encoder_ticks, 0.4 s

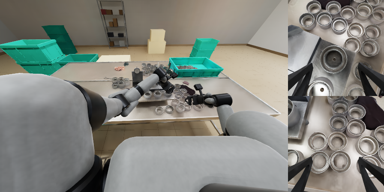R joints 17 33 25 -138 17 73 -26, 495 -323 124, 66 12 -74, 18 -98 0, 89. L joints -36 -3 -42 -84 4 63 -31, 581 -150 165, 29 -53 -80, -89 -45 -2, 85. Torso joints 670. Base. Camera 65 60 605, 70 -1 -71, -1 -100 0
2244,2420,2327,481,2246,2875,1755,89,1644,2019,1575,1089,2089,2760,1694,85,670,0,0,2048

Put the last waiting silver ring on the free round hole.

2244,2420,2327,481,2246,2875,1755,90,1845,2224,1655,667,2176,2886,1850,90,670,0,0,2048
